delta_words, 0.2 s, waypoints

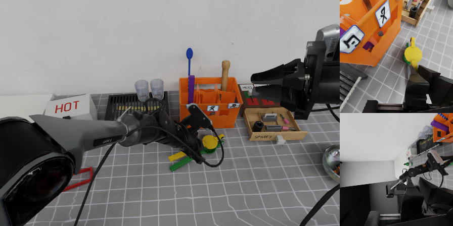R 147 237 269, -91 25 32, 24 97 -8, 24. L 68 526 333, 51 81 27, 45 2 -89, 15. Camera 589, -3 75 66, 100 3 0

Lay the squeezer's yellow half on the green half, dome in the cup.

R open 1 L down 3 near 2 tipnear 1 close 15
